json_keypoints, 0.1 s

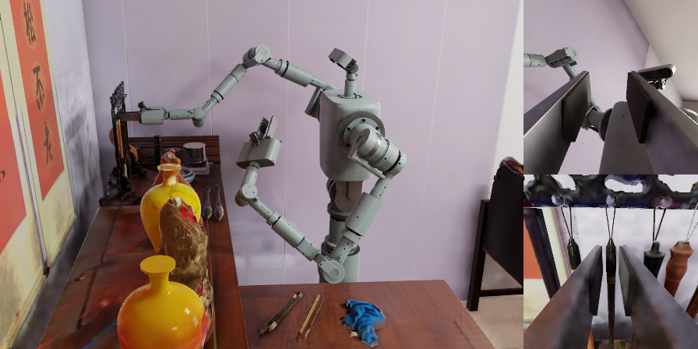R 867 -173 584, 100 1 -1, 1 -100 0, 15. L 309 101 617, -36 -65 67, -67 68 30, 36. Camera 521 1836 1059, -10 -93 -34, -99 11 0
{"right": {"points": [746.9, -173.9, 585.4, 866.8, -155.1, 584.0, 867.1, -190.5, 584.0]}, "left": {"points": [352.9, 179.5, 537.2, 290.8, 119.9, 625.4, 328.1, 82.3, 608.7]}}

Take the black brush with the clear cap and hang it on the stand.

{"right": {"points": [746.9, -173.7, 584.9, 866.7, -152.6, 583.4, 867.1, -192.7, 583.4]}, "left": {"points": [352.9, 179.4, 537.2, 290.5, 120.1, 625.5, 328.3, 82.0, 608.6]}}
